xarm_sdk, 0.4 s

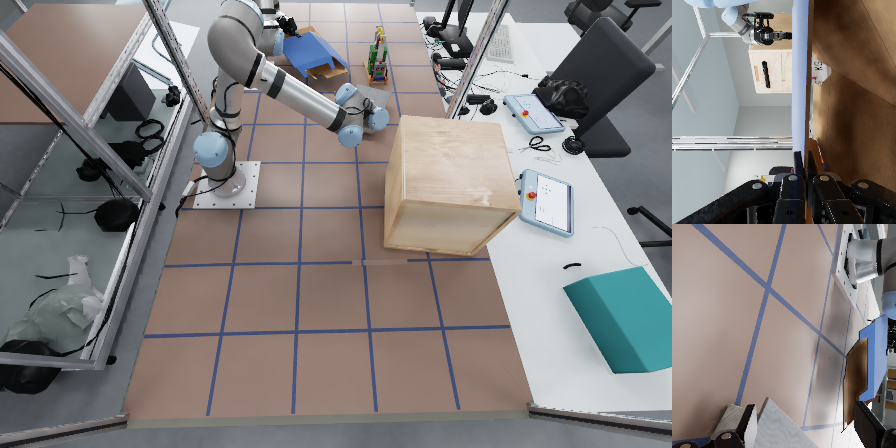R 487 -96 151, -37 76 -53, -23 47 85, 73. L 274 535 130, 56 -83 -1, 0 1 -100, 4. Camera 421 -1124 993, 3 49 -87, 100 -3 2
right.set_servo_cartesian([487.2, -96.3, 151.2, 121.7, 0.0, -154.0])
right.set_gripper_position(701)
left.set_servo_cartesian([274.4, 535.1, 130.4, -90.7, 0.3, -146.2])
left.set_gripper_position(39)

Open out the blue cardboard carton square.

right.set_servo_cartesian([488.5, -96.1, 150.0, 121.7, -0.1, -154.1])
right.set_gripper_position(707)
left.set_servo_cartesian([285.5, 540.9, 136.7, -90.9, -3.3, -147.1])
left.set_gripper_position(4)
